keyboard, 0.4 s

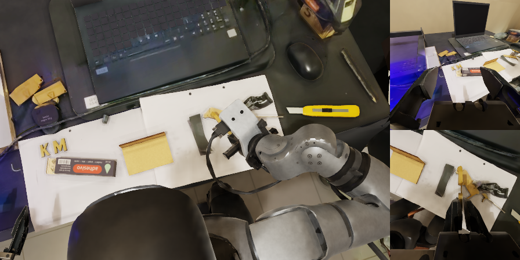R 81 673 142, -34 86 38, 75 1 66, 7. L -328 588 -5, 11 28 95, 99 -4 -10, 80. Camera 736, 0 97 22, 100 0 0

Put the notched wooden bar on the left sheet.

R> a23 r7 w2 q16 x7
